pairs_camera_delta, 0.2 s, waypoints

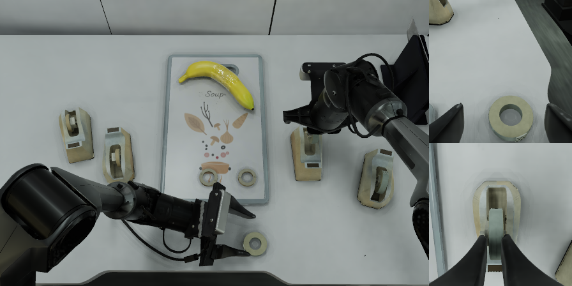R 199 -28 847, -1 29 96, 100 -2 1, 11. L 59 174 829, 86 33 40, -17 91 -38, 66. Camera 875, 0 -41 -91

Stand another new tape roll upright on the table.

R: position x=+2 y=+0 z=+0 rotation rx=-0.4 ry=+0.1 rz=+0.2 grip=-11 | L: position x=-4 y=+10 z=+4 rotation rx=-0.8 ry=-1.5 rz=+1.3 grip=-1
